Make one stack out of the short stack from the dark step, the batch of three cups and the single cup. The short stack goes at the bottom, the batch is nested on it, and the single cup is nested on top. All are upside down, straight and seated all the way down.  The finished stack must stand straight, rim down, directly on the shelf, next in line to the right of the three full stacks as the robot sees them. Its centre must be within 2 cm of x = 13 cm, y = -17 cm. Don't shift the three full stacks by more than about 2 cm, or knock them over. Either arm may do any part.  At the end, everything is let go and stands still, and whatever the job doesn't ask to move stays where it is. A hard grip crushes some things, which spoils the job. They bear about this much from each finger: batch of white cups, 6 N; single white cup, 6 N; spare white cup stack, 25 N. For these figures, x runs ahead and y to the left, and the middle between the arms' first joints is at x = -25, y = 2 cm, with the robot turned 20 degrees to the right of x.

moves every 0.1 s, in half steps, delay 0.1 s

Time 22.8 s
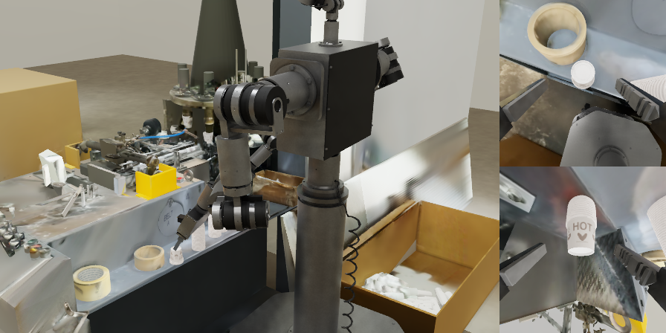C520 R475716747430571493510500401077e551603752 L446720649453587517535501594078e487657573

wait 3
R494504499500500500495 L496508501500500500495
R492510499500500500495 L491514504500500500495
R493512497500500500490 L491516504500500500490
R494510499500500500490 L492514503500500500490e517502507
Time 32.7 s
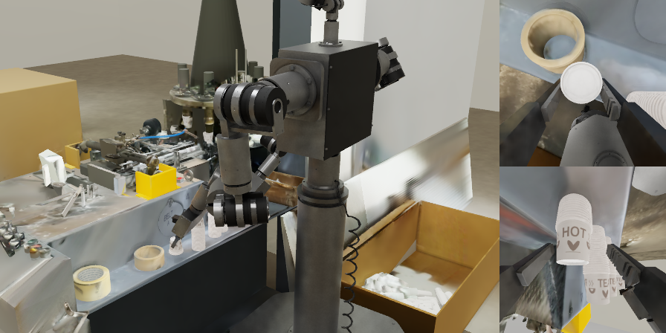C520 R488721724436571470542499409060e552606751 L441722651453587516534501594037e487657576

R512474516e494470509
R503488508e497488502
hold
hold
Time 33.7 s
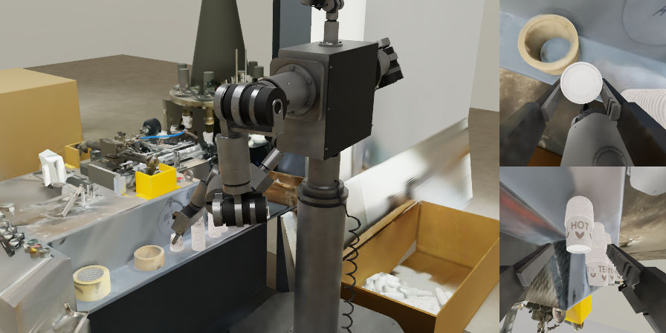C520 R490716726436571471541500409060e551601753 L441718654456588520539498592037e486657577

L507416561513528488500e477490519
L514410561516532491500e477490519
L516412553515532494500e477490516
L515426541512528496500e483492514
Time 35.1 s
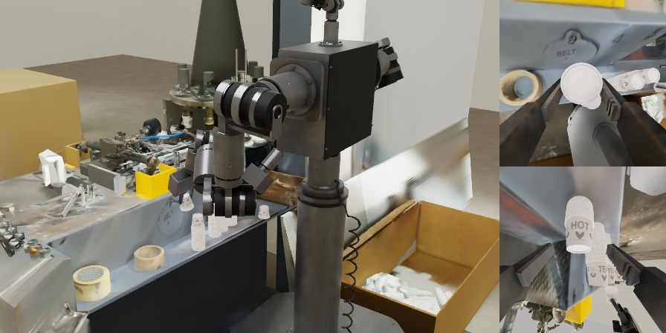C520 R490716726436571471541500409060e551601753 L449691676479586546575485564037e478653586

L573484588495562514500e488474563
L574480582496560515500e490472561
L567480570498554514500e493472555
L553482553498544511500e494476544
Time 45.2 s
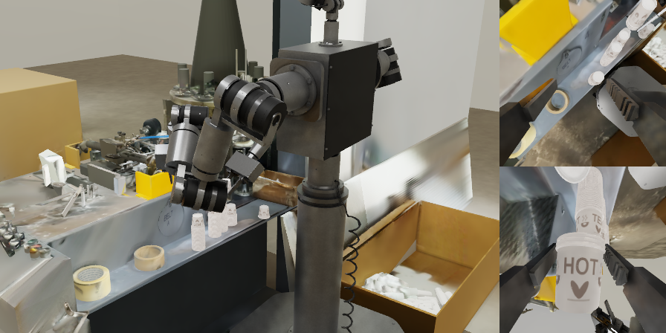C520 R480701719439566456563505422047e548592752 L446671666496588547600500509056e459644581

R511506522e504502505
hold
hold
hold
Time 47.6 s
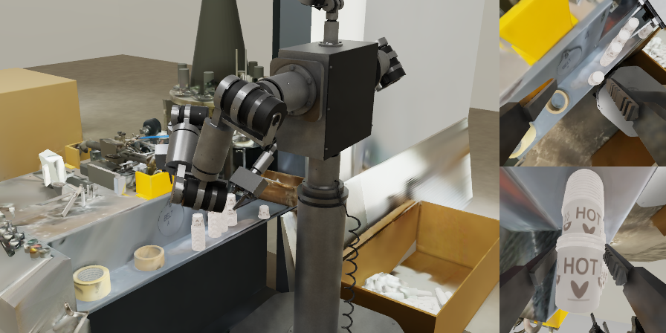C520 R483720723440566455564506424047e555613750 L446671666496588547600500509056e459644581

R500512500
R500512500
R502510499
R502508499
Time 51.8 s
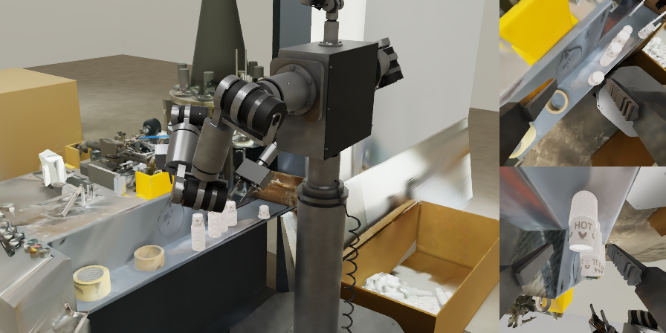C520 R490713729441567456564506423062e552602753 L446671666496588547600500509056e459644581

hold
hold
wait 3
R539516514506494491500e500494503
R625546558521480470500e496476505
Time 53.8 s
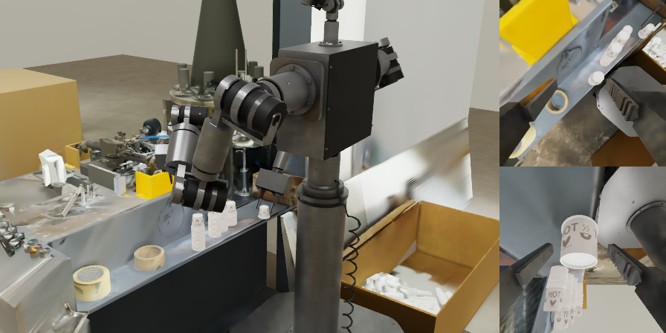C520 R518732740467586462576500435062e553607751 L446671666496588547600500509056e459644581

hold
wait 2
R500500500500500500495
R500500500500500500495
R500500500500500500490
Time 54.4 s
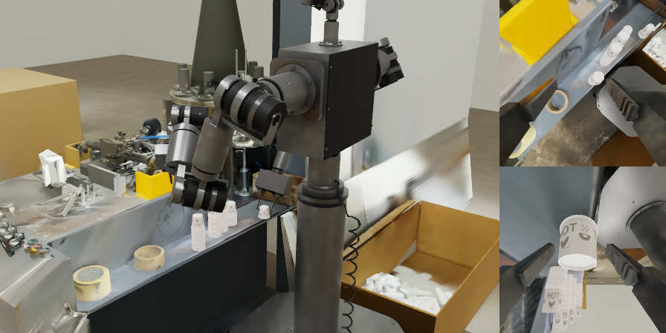C520 R518732740467586462576500435058e553607750 L446671666496588547600500509056e459644581

R500500500500500500490
R500500500500500500490
R500500500500500500490
R500500500500500500494
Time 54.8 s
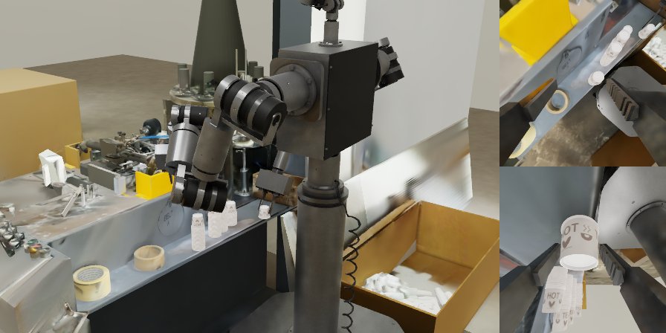C520 R518732740467586462576500435042e553607750 L446671666496588547600500509056e459644581

hold
hold
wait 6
R498490501e496490498
R498466504e486464498
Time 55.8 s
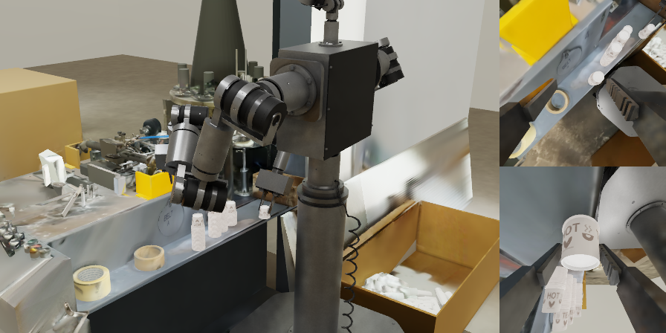C520 R518732740468587462576500435039e553606750 L446671666496588547600500509056e459644581

R495438504e478436496
R496424501e478422494
R499428498e483426493
R498452497e490450493
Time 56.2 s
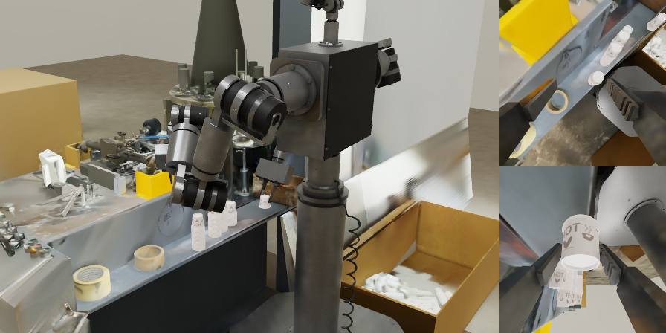C520 R518719741468587462576500436039e549595749 L446671666496588547600500509056e459644581

R499480498e496480495
R500496500
hold
hold
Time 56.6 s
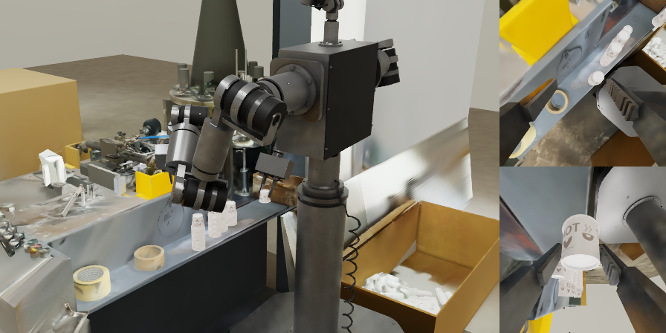C520 R518715740468587462576500435039e548589749 L446671666496588547600500509056e459644581

hold
R496500498e499498498
R481498494501506502500e499494498
R463496487504514505500e498488501
R450492482505520506500e498484504
R439486477502526506500e497480507
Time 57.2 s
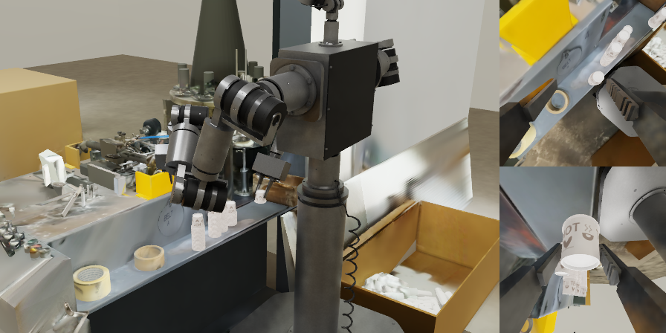C520 R512714737463586466572503431039e548587749 L446671666496588547600500509056e459644581

R434480476502528506500e497478510
R434472476502532503500e498476511
R435464475503534500500e498472511
R441458476502532499500e499474513
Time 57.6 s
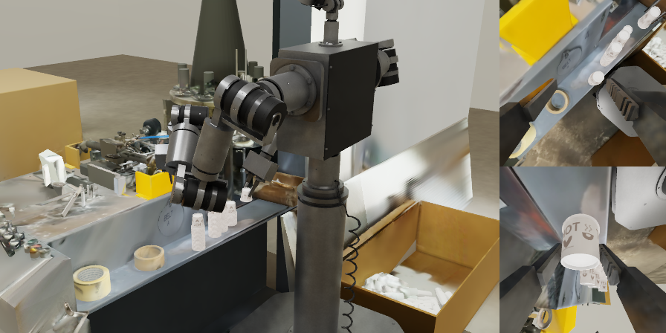C520 R497709731454585477554507416039e547583750 L446671666496588547600500509056e459644581

R449454477498532497500e501474514
R458450479495530494500e502476516
R468450479497528492500e502476516
R474454484497522492500e500478507
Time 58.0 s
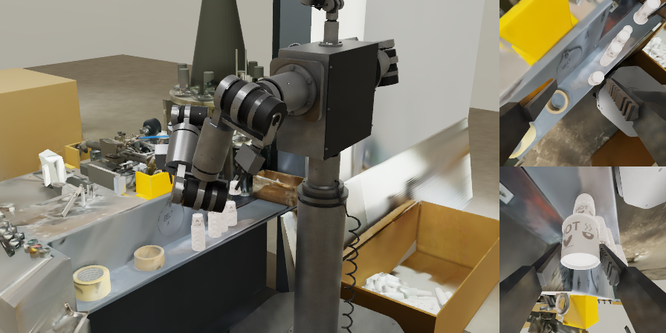C520 R487698726453587487532503405039e547577754 L446671666496588547600500509056e459644581

R481458484495516494500e501482509
R489468488494518495500e501488509
R495482494499506496500e501494504
R499494498e501498502
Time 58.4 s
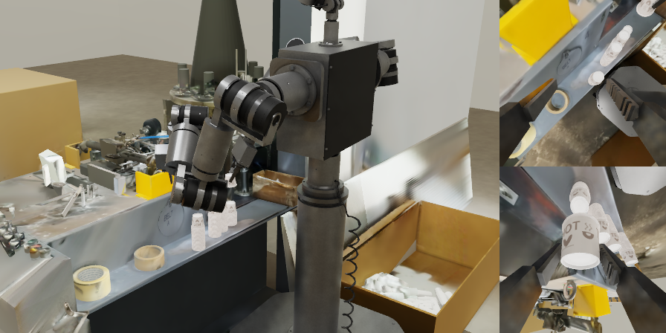C520 R484691723455589490522500402039e548574756 L446671666496588547600500509056e459644581

hold
hold
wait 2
R496518501e499518498
R491560504500500503500e500564503
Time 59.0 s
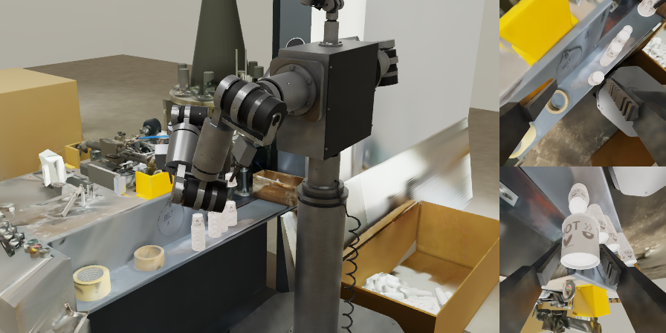C520 R483691723456589490521500402039e548575756 L446671666496588547600500509056e459644581

R497594507e504596505
R505582506e506580501
R507536503e503534500
R503506498
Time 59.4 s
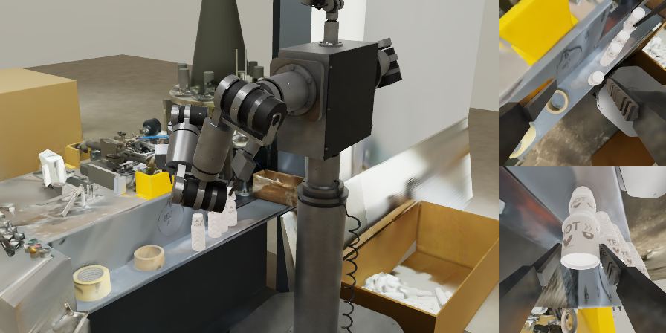C520 R483706725455589490521500402039e548589756 L446671666496588547600500509056e459644581

hold
hold
hold
R502510499
R502520499
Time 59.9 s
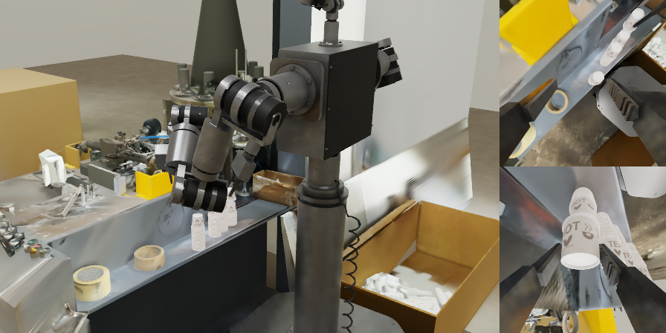C520 R483706725455589490521500402039e548590756 L446671666496588547600500509056e459644581

R503520498
R503518498
R503516498e506524505
R503514498e505522506
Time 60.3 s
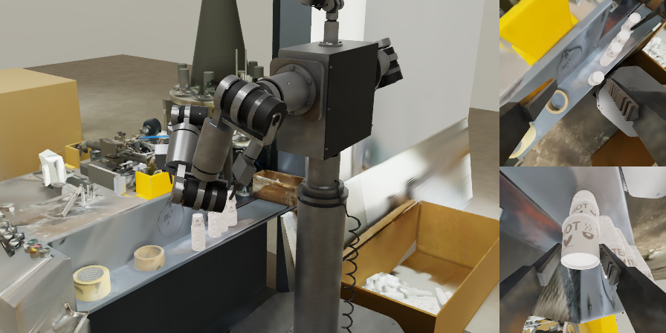C520 R483710725455589490520500402039e549594756 L446671666496588547600500509056e459644581

R502514499
R502514499
R502512499
R500510500
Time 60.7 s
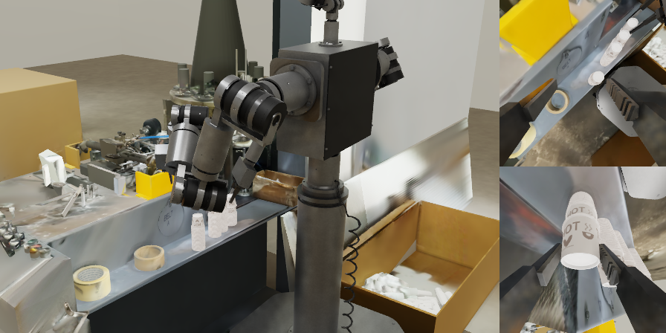C520 R483713724455589490521500402039e549597756 L446671666496588547600500509056e459644581

R500508500
R502508499
R499508498
R500506500e506516508
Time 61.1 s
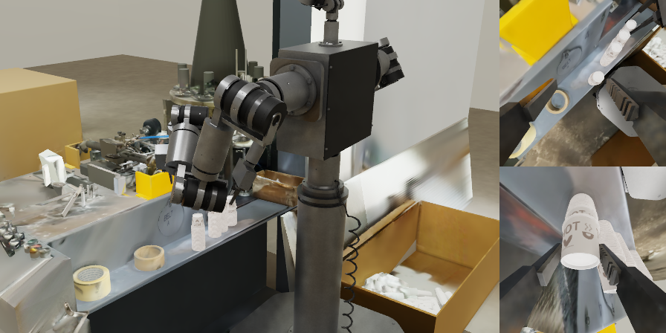C520 R483715724455589490521500402039e550599756 L446671666496588547600500509056e459644581

R502506499
R501506502
R502506499
R500506500
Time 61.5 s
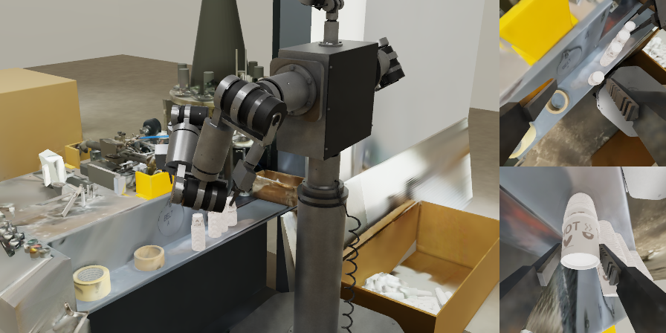C520 R483716724455589490521500402039e551601757 L446671666496588547600500509056e459644581

R502504499
R500504500
R500504500
R502506499
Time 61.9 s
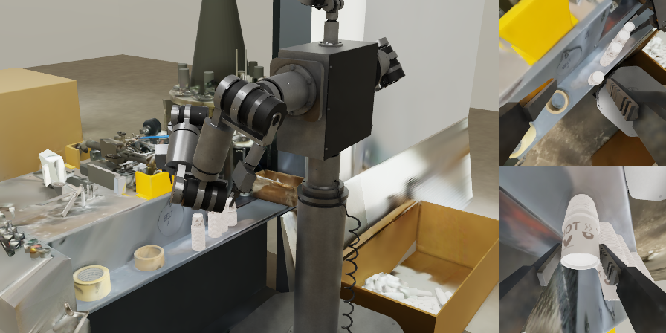C520 R483717724455589490521500402039e551603757 L446671666496588547600500509056e459644581

R500506500e506516505
R499504498e507516507
R500506500
R502504499
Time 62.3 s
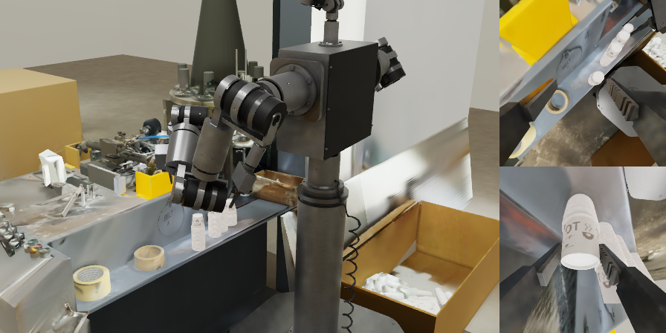C520 R483718724454588490521500402039e552605758 L446671666496588547600500509056e459644581

hold
hold
hold
hold
R500500500502500499513
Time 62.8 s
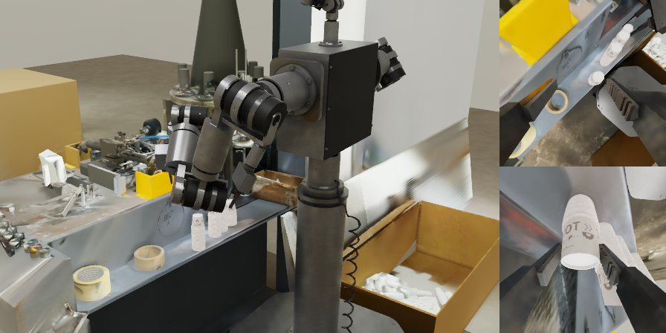C520 R483718724454588490521500402039e552605758 L446671666496588547600500509056e459644581

R500500500500500497513
hold
hold
hold
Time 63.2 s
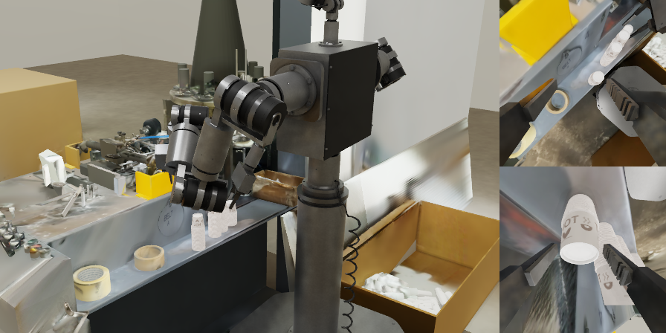C520 R483718724455589490521500402052e552606758 L446671666496588547600500509056e459644581

hold
hold
hold
hold
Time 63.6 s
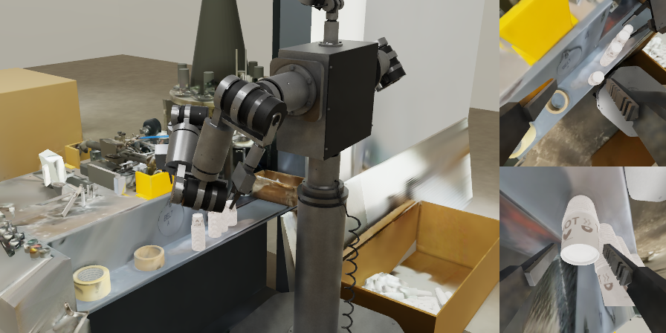C520 R483718724455589490521500402052e552606758 L446671666496588547600500509056e459644581

hold
R499494498500500503500e498494501
R498482494e494480502
R496466491500496503500e488464501
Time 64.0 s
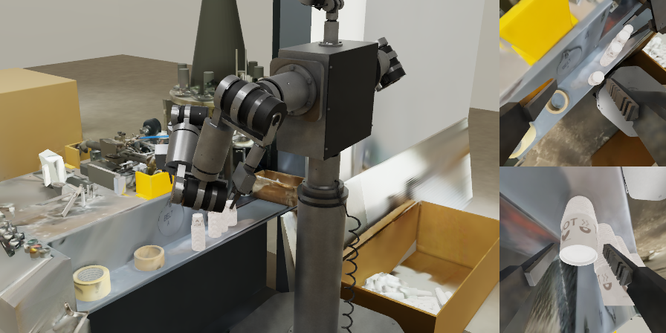C520 R483717724455589490520499402052e552604758 L446671666496588547600500509056e459644581

R501456492499496506500e487448502
R510454497e487440502
R518458504e489436498
R525464511502498499500e490438497
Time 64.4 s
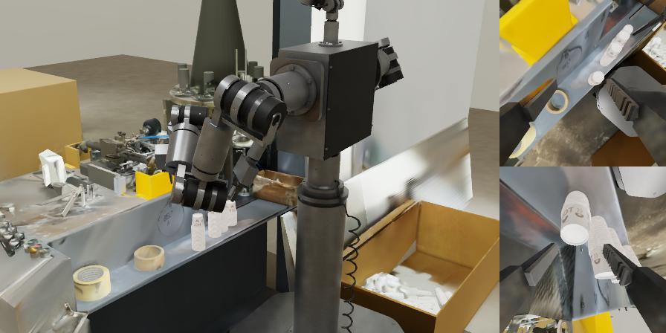C520 R485709723453588489521499402052e549594758 L446671666496588547600500509056e459644581

R527470520502500496500e494444499
R524478520e496458498
R517488513502502499500e499474498
R505496506e499492498
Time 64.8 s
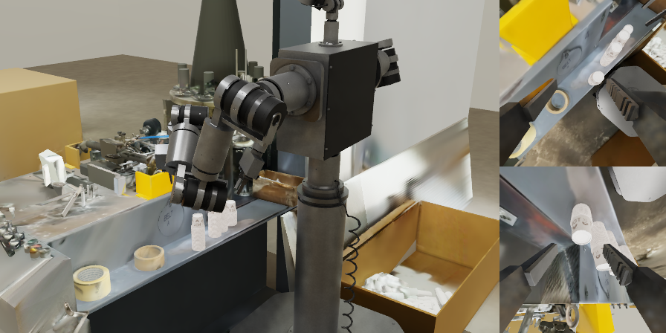C520 R491703726455589490520499402052e548583758 L446671666496588547600500509056e459644581

hold
hold
hold
hold
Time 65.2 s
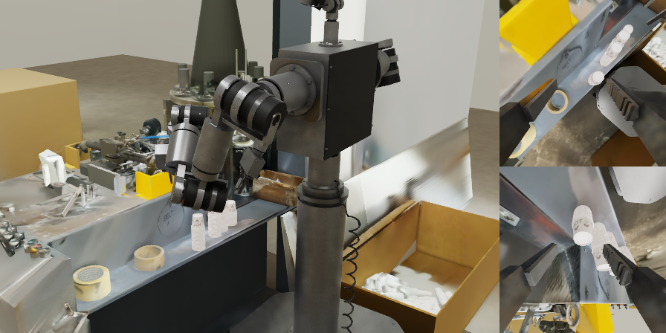C520 R491703727455589491520500402052e548582758 L446671666496588547600500509056e459644581

hold
hold
hold
hold
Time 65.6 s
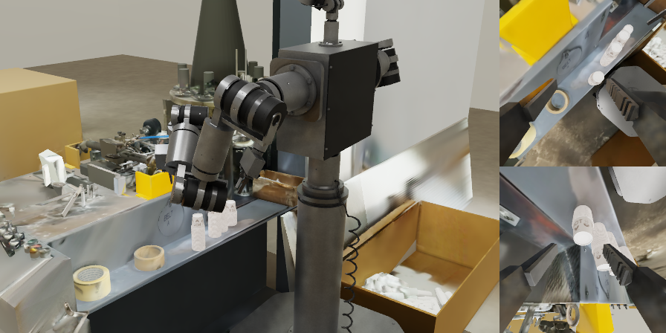C520 R491703727455589491520500402052e548582758 L446671666496588547600500509056e459644581

hold
hold
hold
hold
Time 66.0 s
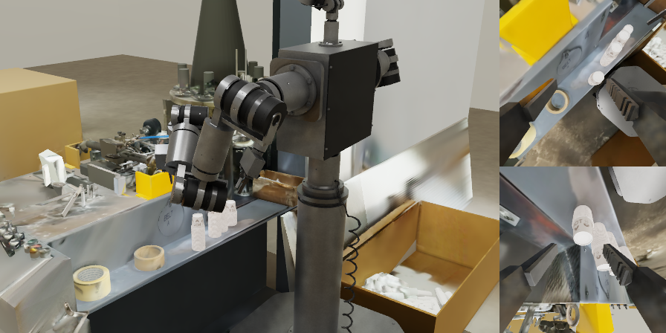C520 R491703727455589491520500402052e548582758 L446671666496588547600500509056e459644581

hold
hold
hold
hold
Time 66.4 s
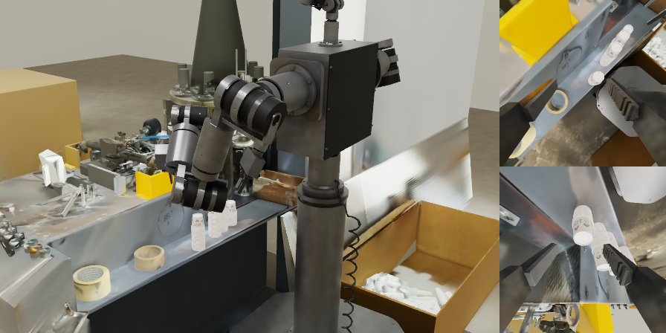C520 R491703727455589491520500402052e548582758 L446671666496588547600500509056e459644581

done
